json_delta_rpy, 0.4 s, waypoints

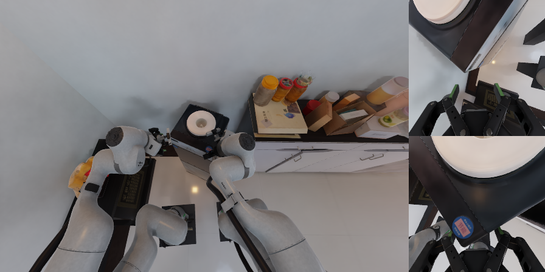R 337 -76 901, 24 31 -92, 45 -87 -18, 85. L 405 206 942, 34 -21 -92, -94 -16 -31, 86. Camera 61 -13 1662, 46 -3 -89, -7 -100 0

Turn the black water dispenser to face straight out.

{"right": {"position": {"x": 28.0, "y": 17.4, "z": 16.1}, "rotation": {"roll": 0.2, "pitch": -1.8, "yaw": -0.8}}, "left": {"position": {"x": 0.0, "y": 0.5, "z": 0.0}}}
